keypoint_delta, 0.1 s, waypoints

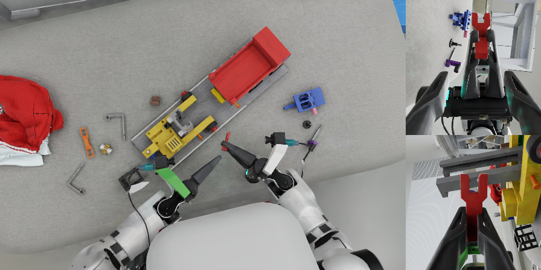R 64 939 64, -81 0 58, -9 99 -14, 9. L 30 933 28, 70 17 69, 12 -99 12, 41. Camera 1023, 1 100 9, 100 -1 0

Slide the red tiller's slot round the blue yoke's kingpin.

R500500500499509499500491502 L503500503498515498502484502
